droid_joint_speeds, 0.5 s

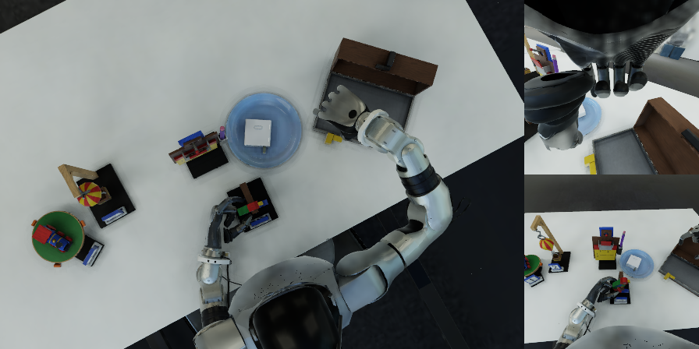R joints -23 -72 0 -3 -15 -23 58, 290 -229 203, -7 7 -100, -92 -39 4, 55, tips -10 -58 139, -11 -128 136, 5 -76 88, 19 -80 86, 30 -85 75. L joints 21 9 -18 6 2 -32 -16, 204 8 79, 2 -99 10, 100 3 7, 31, tips -3 75 135, -5 120 135, 7 79 84, 22 81 85, 36 82 77. Camera 183 -22 1339, 6 -3 -100, -40 -92 0

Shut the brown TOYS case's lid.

[-0.70, -0.05, 0.34, 0.34, -0.18, 0.23, 0.39, 0.18, -0.002, 0.006, 0.001, -0.003, -0.008, -0.001, 0.000, 0.000, 0.000, 0.000, 0.000, 0.000, 0.000, 0.000, 0.000, 0.01, 0.08, 0.04, -0.03, -0.10, 0.00, -0.06, 0.58, 0.000, 0.000, 0.000, 0.000, 0.000, 0.000, 0.000, 0.000, 0.000, 0.000, 0.000, 0.000, 0.000, 0.000, 0.000]
